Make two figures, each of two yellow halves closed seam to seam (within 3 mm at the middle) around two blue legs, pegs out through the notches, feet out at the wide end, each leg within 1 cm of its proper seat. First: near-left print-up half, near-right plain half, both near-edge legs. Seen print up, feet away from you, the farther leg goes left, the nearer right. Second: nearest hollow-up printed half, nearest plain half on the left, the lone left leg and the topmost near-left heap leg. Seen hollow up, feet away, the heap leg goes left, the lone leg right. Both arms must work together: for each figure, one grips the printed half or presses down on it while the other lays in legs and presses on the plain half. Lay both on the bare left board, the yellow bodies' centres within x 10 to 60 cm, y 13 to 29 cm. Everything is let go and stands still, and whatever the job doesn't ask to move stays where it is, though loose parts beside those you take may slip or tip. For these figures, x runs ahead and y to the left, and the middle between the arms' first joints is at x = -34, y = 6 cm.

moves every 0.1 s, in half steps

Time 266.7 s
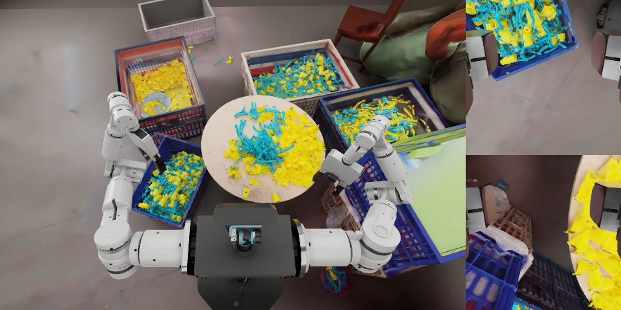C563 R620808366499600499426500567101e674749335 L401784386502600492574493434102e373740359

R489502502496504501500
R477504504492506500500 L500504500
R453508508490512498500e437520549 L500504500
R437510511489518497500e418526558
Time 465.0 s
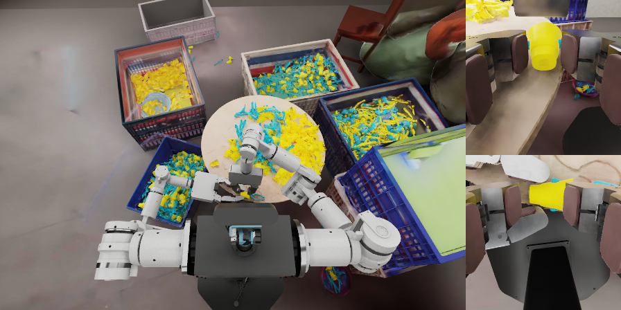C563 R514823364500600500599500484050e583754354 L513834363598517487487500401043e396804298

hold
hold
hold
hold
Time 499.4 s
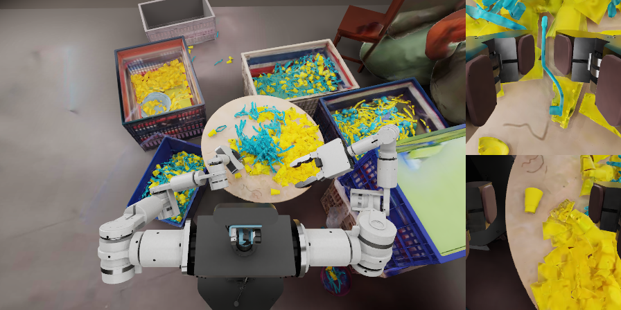C563 R580796375436576494491500600100e664771329 L509829416524585546558525423030e415777346

L501510501e507526475
L499506499e514518479
L503502497
hold
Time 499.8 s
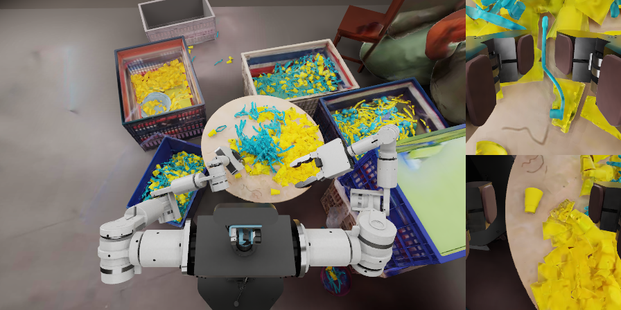C563 R580796375436576494491500600100e664771329 L509830417525584548558526423031e415780343

hold
L500500500499500501505
hold
hold
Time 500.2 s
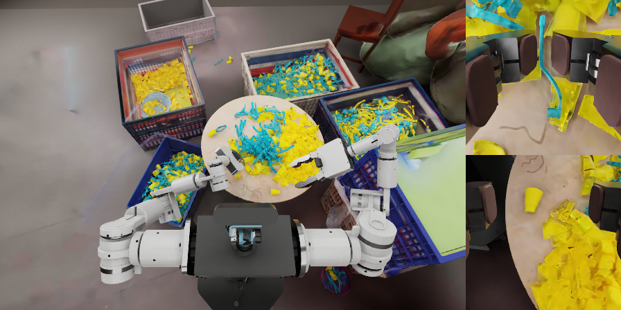C563 R580796375436576494491500600100e664771329 L509830416525585547558526423028e416780343

L500500500500500500506
hold
hold
L500500500500500500505
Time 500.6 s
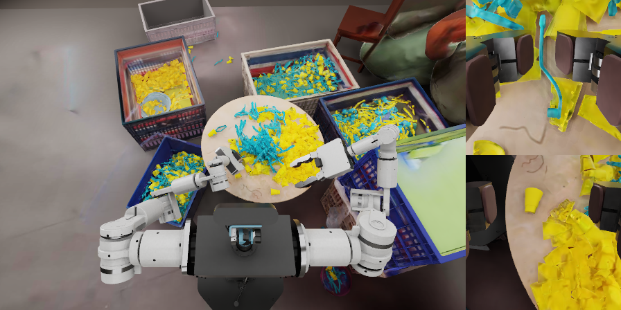C563 R580796375436576494491500600100e664771329 L509830416525585547558526423029e416780343

hold
hold
hold
hold
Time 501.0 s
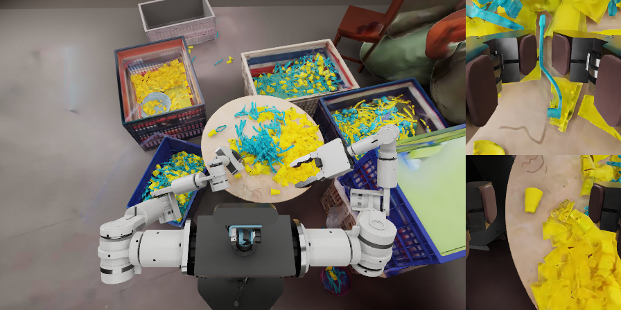C563 R580796375436576494491500600100e664771329 L509830416525585547558526423028e416780343

L500500500500500500505
hold
hold
L500500500500500500505
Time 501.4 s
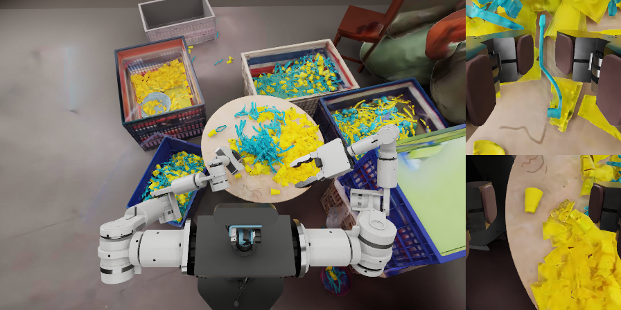C563 R580796375436576494491500600100e664771329 L509830416525585547558526423031e416780343

hold
hold
L500500500500500500506
hold
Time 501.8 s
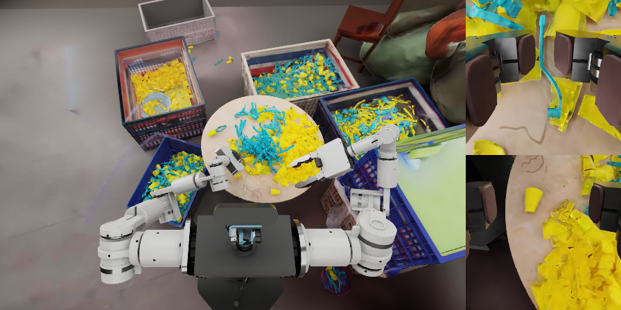C563 R580796375436576494491500600100e664771329 L509830416525585547558526423028e416780343

hold
L500500500500500500505
hold
hold
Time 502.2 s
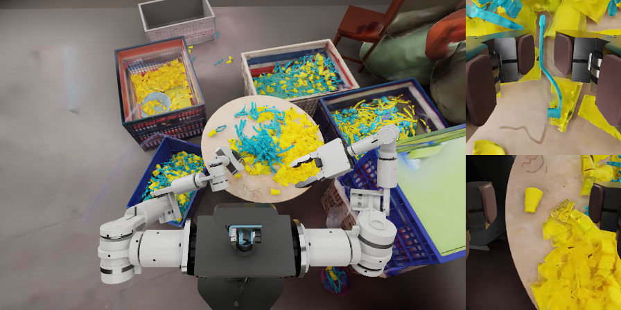C563 R580796375436576494491500600100e664771329 L509830416525585547558526423030e416780343

hold
hold
L500500500500500500505
hold
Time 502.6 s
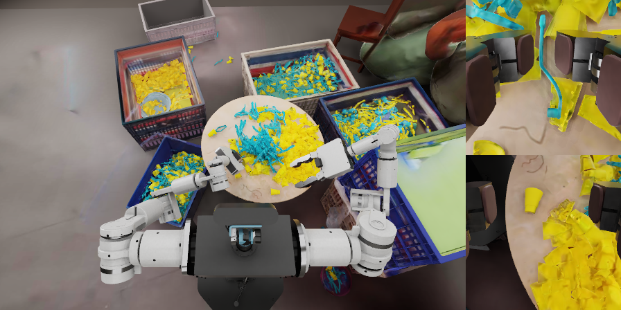C563 R580796375436576494491500600100e664771329 L509830416525585547558526423031e416780343

hold
L500500500500500500506
hold
hold
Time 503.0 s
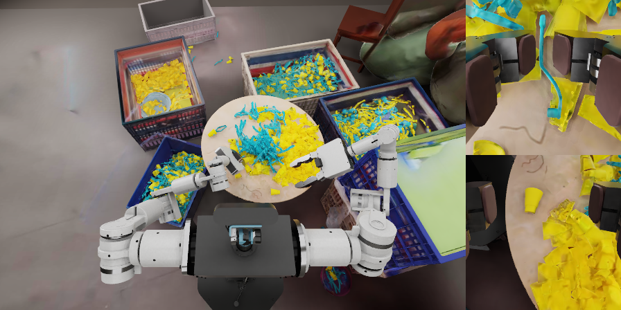C563 R580796375436576494491500600100e664771329 L509830416525585547558526423030e416780343

L500500500500500500505
hold
hold
hold
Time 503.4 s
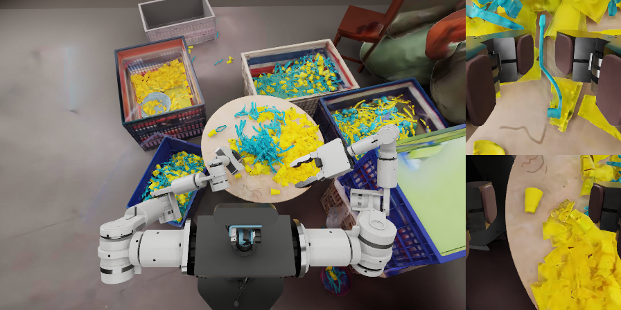C563 R580796375436576494491500600100e664771329 L509830416525585547558526423029e416780343

hold
hold
hold
hold
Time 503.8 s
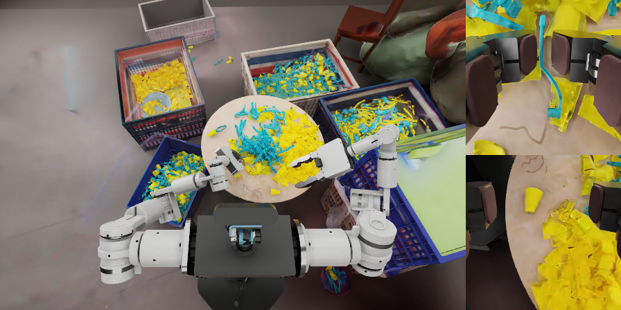C563 R580796375436576494491500600100e664771329 L509830416525585547558526423025e416780343

L500500500500500500505
hold
hold
L500500500500500500506
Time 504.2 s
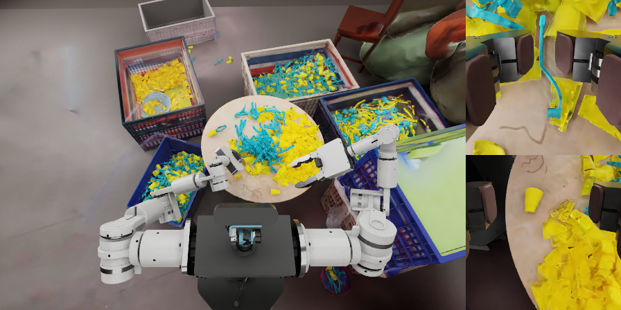C563 R580796375436576494491500600100e664771329 L509830416525585547558526423030e416780343

hold
hold
L500500500500500500505
hold
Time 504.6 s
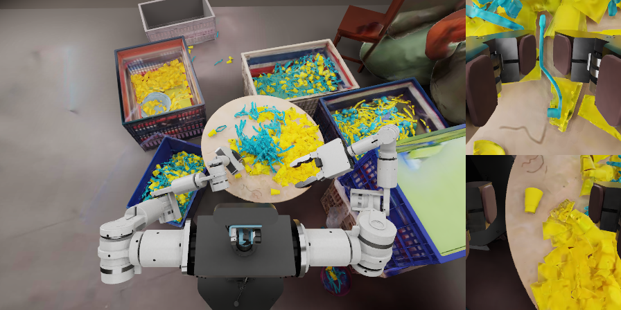C563 R580796375436576494491500600100e664771329 L509830416525585547558526423028e416780343

hold
hold
hold
L500502500
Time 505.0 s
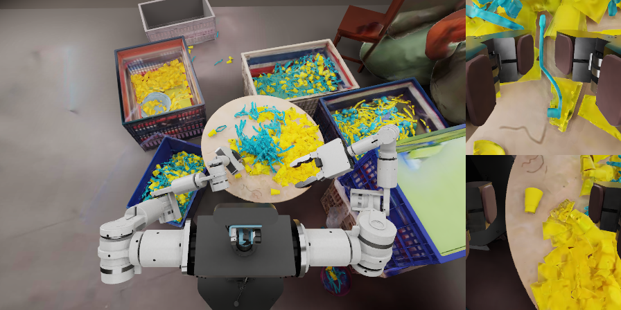C563 R580796375436576494491500600100e664771329 L509830416525585547558526423031e416780343

L500504500500500497500
L501506501e517530465
L499506501501500499505e528534459
L506506495
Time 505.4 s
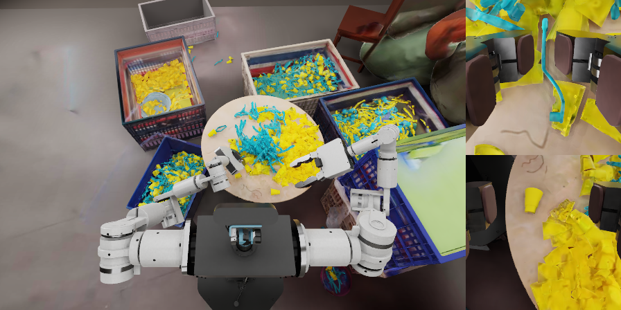C563 R580796375436576494491500600100e664771329 L509831417526584548559526423028e419784338

L503506497
L500506500499500499506e515514478
L500506500e518518473
L503506497
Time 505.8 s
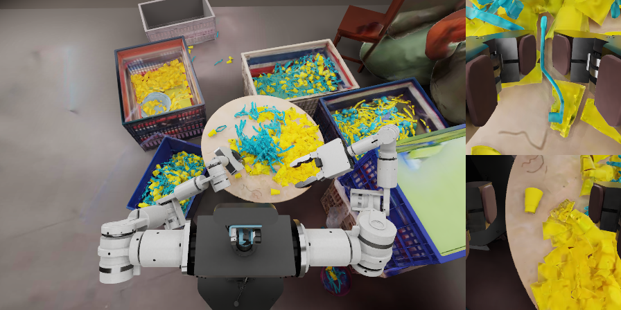C563 R580796375436576494491500600100e664771329 L509831417527584548559525423029e421787335

L503504500500500500505
L501504501
L500506500e511510482
L500504500500500500505e514512479
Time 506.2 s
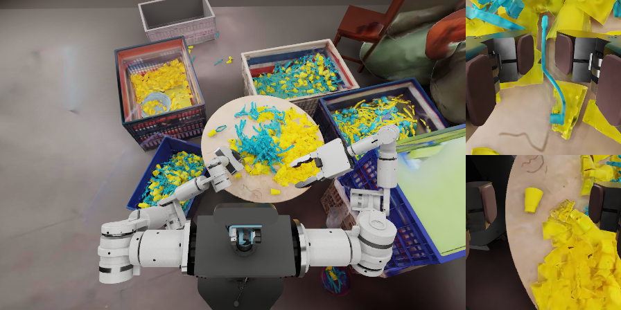C563 R580796375436576494491500600100e664771329 L509832418526584548559526423029e422788333

L503504497
L501504499
L500504500
L500506500
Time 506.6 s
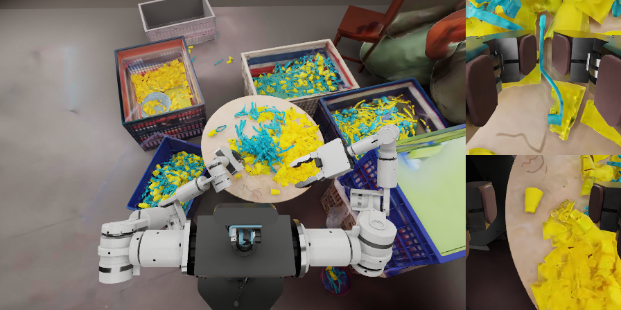C563 R580796375436576494491500600100e664771329 L510833417526584548559525423029e423788332

L501504501
L500504503
L501504501e508508488
L500500500
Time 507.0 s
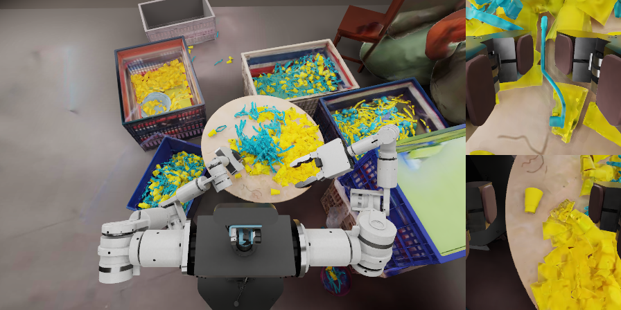C563 R580796375436576494491500600100e664771329 L510832418527584548558526423031e424789331

L500500500
L499512501
L499506501
hold
